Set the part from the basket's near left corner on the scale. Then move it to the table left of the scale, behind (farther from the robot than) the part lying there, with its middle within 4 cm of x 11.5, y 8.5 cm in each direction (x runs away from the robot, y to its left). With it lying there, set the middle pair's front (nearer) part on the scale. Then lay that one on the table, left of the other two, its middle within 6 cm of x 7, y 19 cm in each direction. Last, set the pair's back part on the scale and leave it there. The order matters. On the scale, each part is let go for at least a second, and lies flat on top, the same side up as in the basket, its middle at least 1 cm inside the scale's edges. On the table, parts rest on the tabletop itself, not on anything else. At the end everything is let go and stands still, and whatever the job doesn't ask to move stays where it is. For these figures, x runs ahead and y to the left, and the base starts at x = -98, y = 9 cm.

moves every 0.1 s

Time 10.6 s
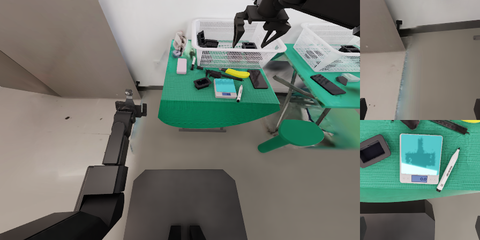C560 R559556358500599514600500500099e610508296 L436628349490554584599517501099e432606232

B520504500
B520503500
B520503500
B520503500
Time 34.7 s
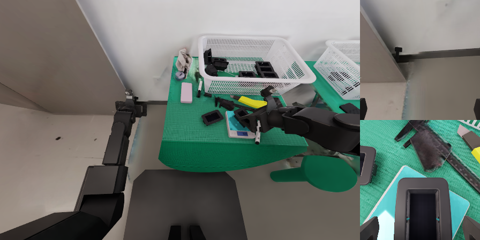C560 R570594312468575558588501548075e645520256 L439623349490554584599517502099e435601232

R507497489503501501500
R509499487502501500500
R507499487503500500500
R507499488
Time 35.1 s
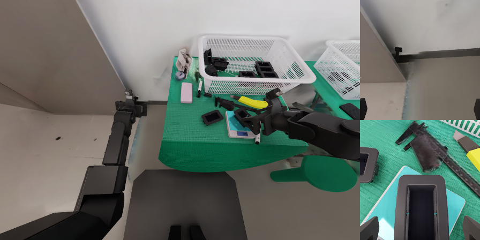C560 R572592310467571562588500548075e646519253 L439623349490554584599517502099e435601232

R506501490
R504501494
R504501495
R504501494
R504501495
R504501494
R504501494
R504501494
R504501494
R504501494
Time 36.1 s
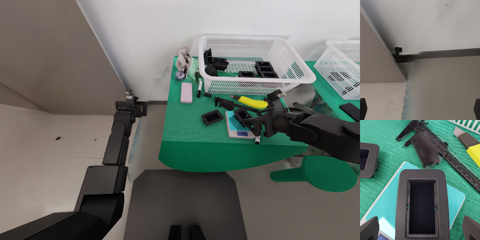C560 R572593309467572561588500548075e646518252 L439623349490554584599517502099e435601232

R503501496
R502500498
hold
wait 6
R498506505
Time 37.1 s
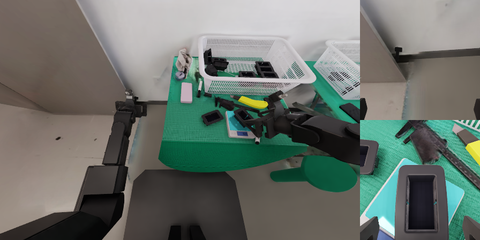C560 R573593308467572561588500547075e646518251 L439623349490554584599517502099e435601232

R496511509
R495513508
R493512510
R493510509
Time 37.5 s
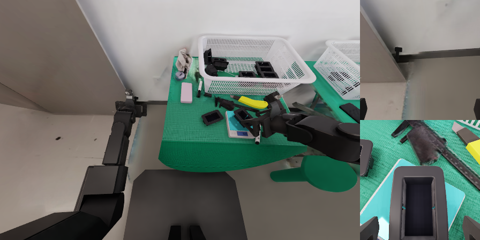C560 R573595310468572562588499547075e645520253 L439623349490554584599517502099e435601232

R493509509
R493509507
R493509507
R493509507
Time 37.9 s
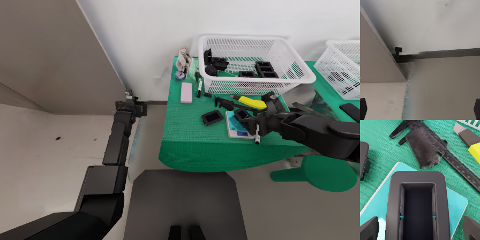C560 R572598312468572562588499547075e644522256 L439624349490554584599517502099e435601232

R493507507
R494506505
R494505504
R495504503
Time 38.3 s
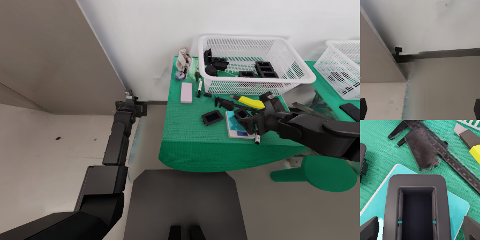C560 R571598313468572562588499547075e644523257 L439624349490554584599517502099e435601232

R495503503
R495503503
R495503503
R495503503
R496502502
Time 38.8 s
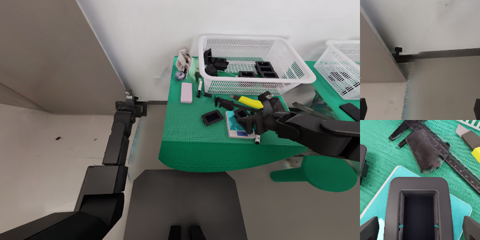C560 R570599314468572562588499547075e643523258 L439624349490554584599517502099e435601232

R498501501
hold
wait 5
R500500500500500500495
R500500500500500500495
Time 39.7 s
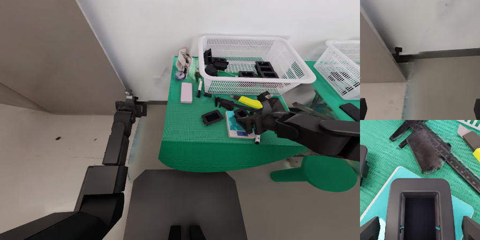C560 R570599314467572562588499548074e643524258 L439624349490554584599517502099e435601232

R500500500500500500495
R500500500500500500495
R500500500500500500495
R500500500500500500495
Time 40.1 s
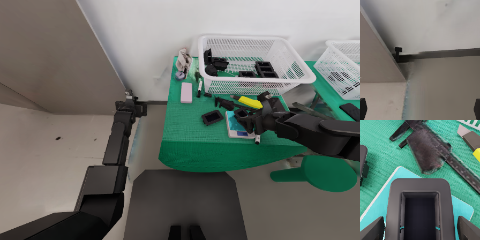C560 R570599314467572562588499548065e643524258 L439624349490554584599517502099e435601232

R500500500500500500495
R500500500500500500495
R500500500500500500495
R500500500500500500495
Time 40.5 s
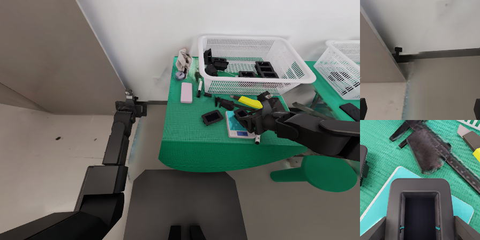C560 R570599314467572562588499548056e643524258 L439624349490554584599517502099e435601232

R500500500500500500495
R499500500500500500495
R500500500500500500495
R499500500500500500495
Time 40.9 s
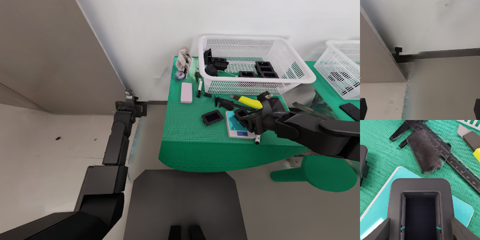C560 R570599314467572562588499548050e643524258 L439624349490554584599517502099e435601232

R499500500500500500495
R499500500500500500495
R499500500500500500495
R499495500500500501508
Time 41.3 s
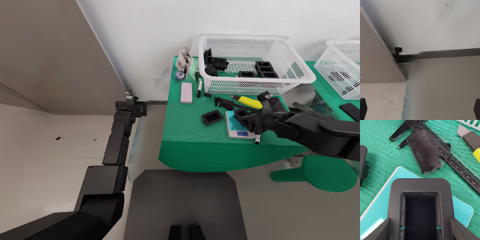C560 R570599314468572562588499547049e643524258 L439624349490554584599517502099e435601232

R499491500
R501483501
R501478500
R501472501
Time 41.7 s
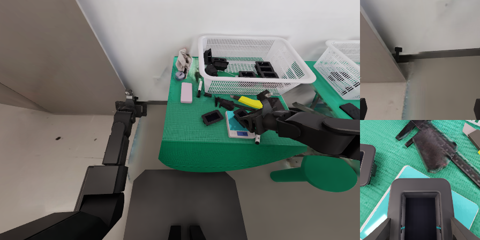C560 R569597313467574559588501548049e644523258 L439624349490554584599517502099e435601232

R504469504503500500500
R505478504503501500500
R504487504503501500500
R503493501
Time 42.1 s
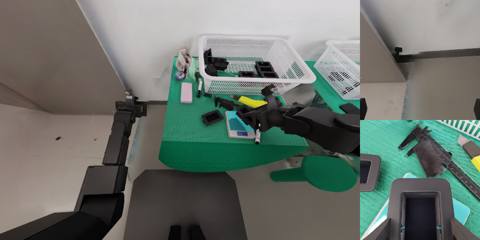C560 R569592313466573560588501548049e645520256 L439624349490554584599517502099e435601232

R504493502
R504493502
R504493502
R504493502
R504493502
R504493502
R504493502
R504493502
R504493502
R504494502
R502496502
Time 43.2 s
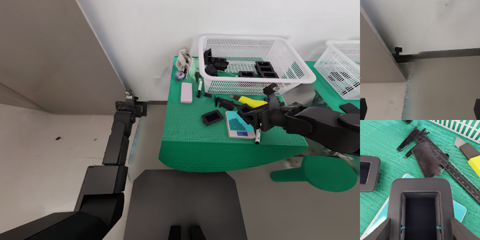C560 R570591313467573560588500548049e645519255 L439624349490554584599517502099e435601232

R501498502
R501498502
R501498501
R501498501
R501498501
R501498502
R501498502
R501499501
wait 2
R491499506
R482499511
R466499516
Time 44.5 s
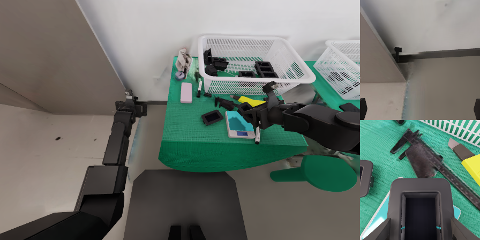C560 R570590315471573561589498545049e644520257 L439624349490554584599517502099e435601232

R457499518501497502500
R461499517501497501500
R463499518
R464501519
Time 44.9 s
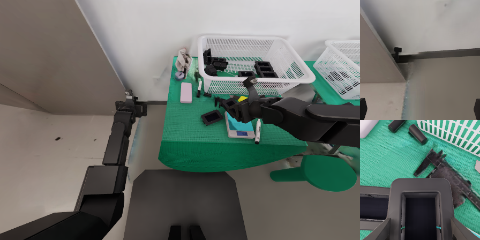C560 R554590321469573561589499547049e635527272 L439624349490554584599517502099e435601232

R462501520e474521531
R463500520e473521529
R463501520
R463507516
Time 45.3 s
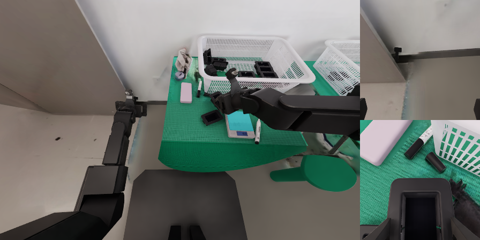C560 R541589329468573561588499547049e625533284 L439624349490554584599517502099e435601232

R464511517
R468515517
R472517515
R481512509
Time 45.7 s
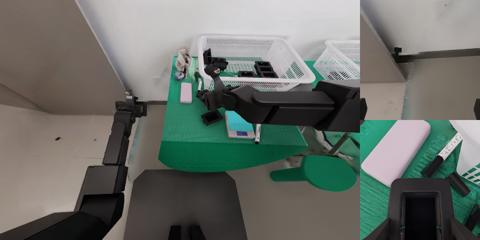C560 R531593335468572561588499548049e616538291 L439624349490554584599517502099e435601232

R490516503
R495521500
R494526498
R492522497
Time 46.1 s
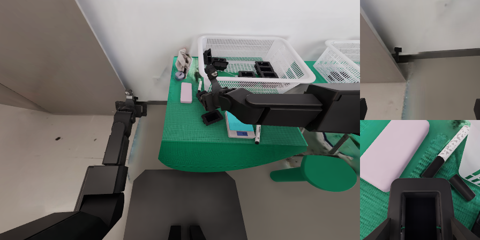C560 R531597337468572562589499546049e614541292 L439624349490554584599517502099e435601232

R492517497
R493515497e495515498
R493515496e495515497
R493517495
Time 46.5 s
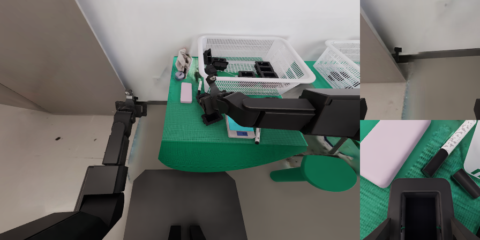C560 R531601336469572562588498547049e614544291 L439624349490554584599517502099e435601232

R493513497
R492512498
R492511496
R493508497
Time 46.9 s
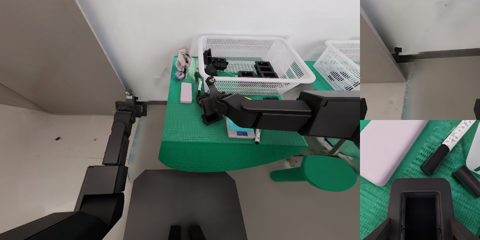C560 R531603336469572562589498546049e613545291 L439624349490554584599517502099e435601232

R493506497
R493506497
R493506497
R493506497
R494505497
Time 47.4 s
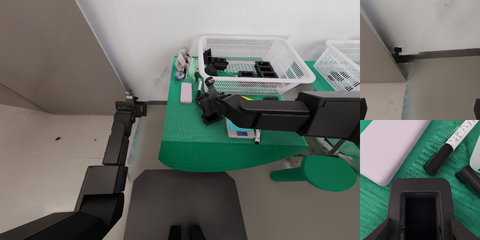C560 R530604336468572562588499547049e613545291 L439624349490554584599517502099e435601232

R496504498
R496504498
R497503498
R497503498
R497503498
R497503498
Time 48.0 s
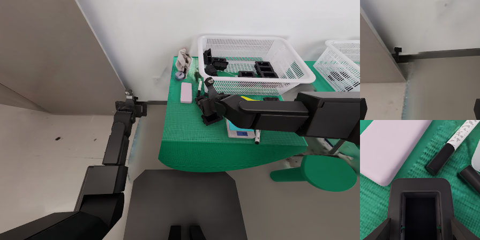C560 R529604336468572562588499547049e612546291 L439624349490554584599517502099e435601232

R497503498
R498503498
R499502498
hold
hold
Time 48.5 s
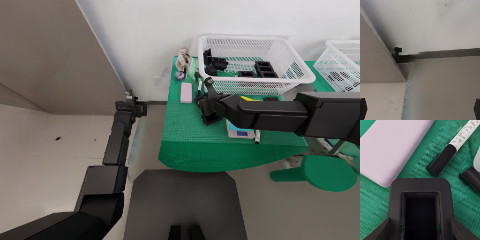C560 R529604336468572562588499547049e612546291 L439624349490554584599517502099e435601232

R500501499500500500523
R500501499500500500523
R500500500500500500513
R501498502
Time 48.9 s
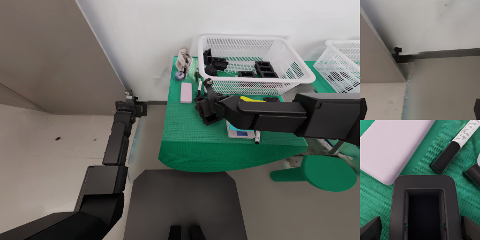C560 R528605335468572561588500547071e612547291 L439624349490554584599517502099e435601232

R502498502
R502498502
R502498502
R502485501
R502472498
R500452494500501501529
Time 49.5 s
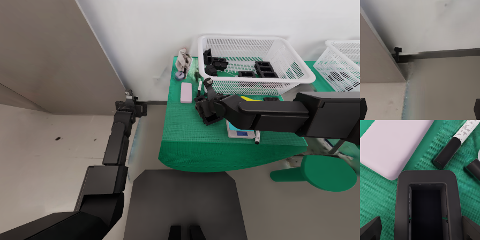C560 R529602333470575559589500546077e612545292 L439624349490554584599517502099e435601232

R501435493501502500529
R503428495502501501516
R506430495501501501500e511463504
R521449505499504500500e518471494
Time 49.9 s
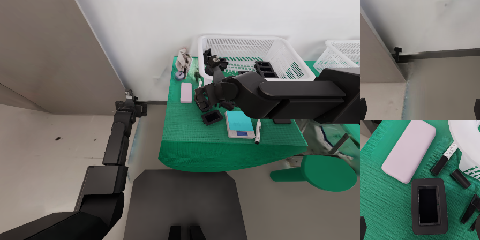C560 R529579330471577557590501544099e613533295 L439624349490554584599517502099e435601232

R530464515499506500500
R540474521497509498500
R528480518500506499500
R529486521500507499500
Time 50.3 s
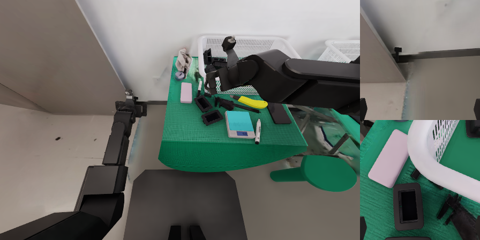C560 R537572334475580555592502539099e620527291 L439624349490554584599517502099e435601232

R534493520497507499500
R544490529497509498500
R536489523499508498500
R534489523500508499500
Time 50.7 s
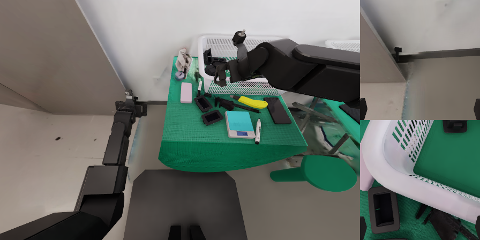C560 R547572341480583552594502534099e624524287 L439624349490554584599517502099e435601232

R534492522498506499500
R545492528497510498500
R537490523499509499500e511495488
R533490521499507499500e510497489
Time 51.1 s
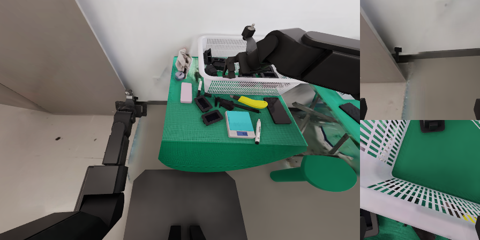C560 R557571348484586548596503528099e627522284 L439624349490554584599517502099e435601232

R536492522498507499500
R545498524496510499500
R538495519498508499500
R536494518498507499500
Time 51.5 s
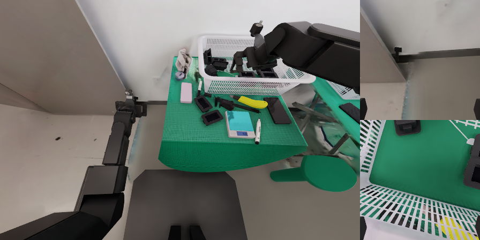C560 R567573355488589544597502523099e629521283 L439624349490554584599517502099e435601232

R537491521498507499500
R545489527498510499500
R536490519499508499500
R535495518498508499500
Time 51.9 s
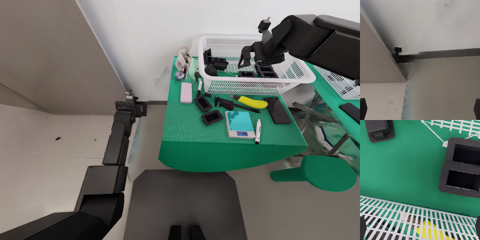C560 R577573362492591541599502516099e629520283 L439624349490554584599517502099e435601232

R536500519496508499500
R541502524496511499500
R529498517498508500500
R517507513498505500500
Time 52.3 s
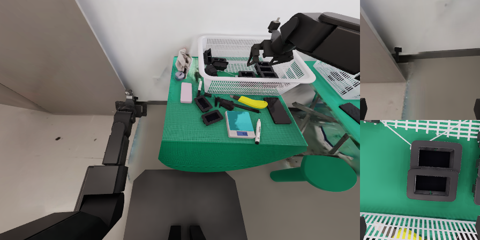C560 R590575368497593536600501505099e628519284 L439624349490554584599517502099e435601232

R513518512497504500500
R516528513496506499500e490515509
R515521507497505499500e494513505
R509523501497504500500
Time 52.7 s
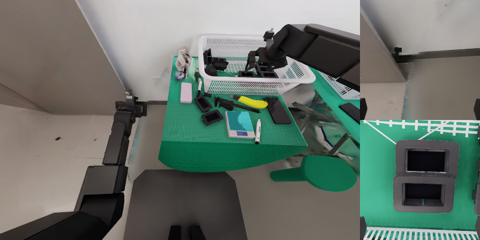C560 R594585371500595531600500501099e625524287 L439624349490554584599517502099e435601232

R506516503499503500500
R503518503499502500500
R502518500498502500500
R503513500
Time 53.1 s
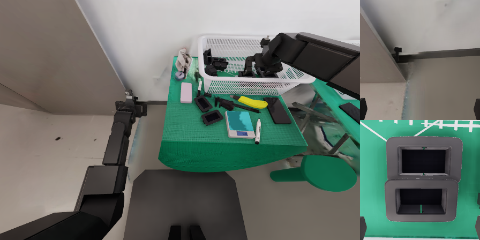C560 R595592372501596530600500499099e623526288 L439624349490554584599517502099e435601232

R502506501
R502505501
R501506501
R501507500
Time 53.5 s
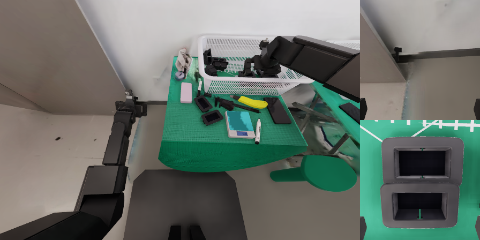C560 R595594372501595530600499498099e622528289 L439624349490554584599517502099e435601232

R501508499
R501507500
R501506501
R501503501
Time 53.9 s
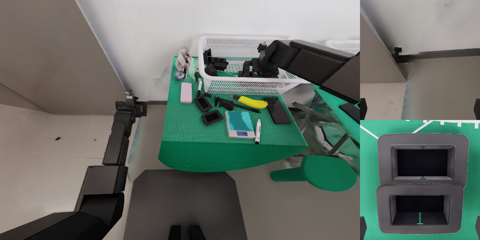C560 R595597372501596530600499498099e622529289 L439624349490554584599517502099e435601232

R501501500
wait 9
R502499500
R502499500
hold
hold
R499504501
R498509502
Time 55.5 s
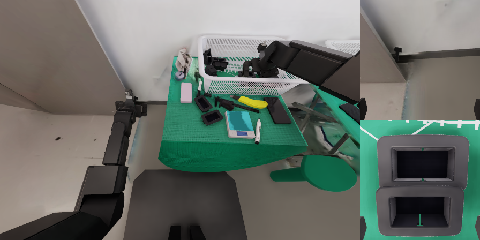C560 R595597373501595531600499498099e621529289 L439624349490554584599517502099e435601232

R499509500
R498512500
R496512501
R495512502
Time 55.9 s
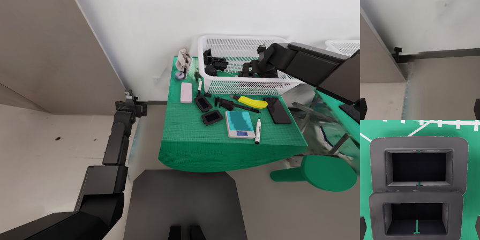C560 R596600373501595531600499498099e621530289 L439624349490554584599517502099e435601232

R496510500
R496509501
R496510501
R496509501
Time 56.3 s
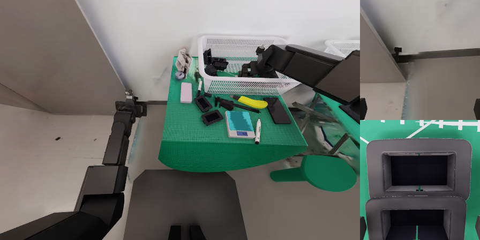C560 R596602374501595531600499498099e620531290 L439624349490554584599517502099e435601232

R496508500
R497505500
R496505499
R496504499
R495504499
R496504499
R495504499
R496504499
R495504499
R496504499
R495504499
R496504499
R496504499
R496504499
R496504499
R496504499
